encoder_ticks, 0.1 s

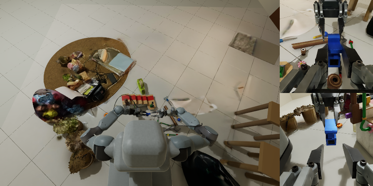R joints -41 33 -32 77 51 25 -65, 311 -124 250, -4 97 -25, 99 0 -17, 32. L joints 51 -52 16 -90 -28 0 54, 312 -68 267, -5 -96 -27, -98 0 17, 20. Camera 27 25 1453, 41 -1 -91, 0 -100 2
1577,2420,1679,2926,2624,2334,1312,32,2623,1455,2231,1023,1730,2053,2663,20

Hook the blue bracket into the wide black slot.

1560,2440,1677,2902,2690,2328,1290,32,2648,1451,2213,1053,1663,2030,2677,0
